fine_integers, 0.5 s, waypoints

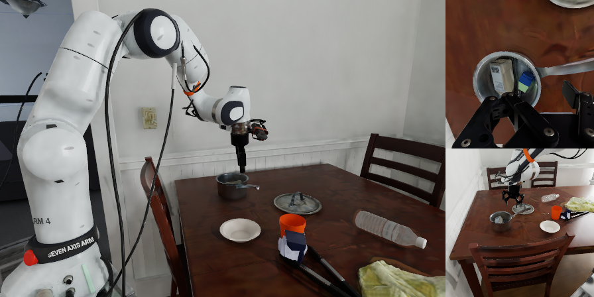R 678 57 158, 16 9 -98, -66 -73 -17, 66. Camera -110 -617 494, 69 69 -23, 70 -71 -3
67777,5712,15809,-27950,10828,-1792,6590

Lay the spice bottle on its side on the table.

70526,14002,11320,-28066,8011,-3020,6629
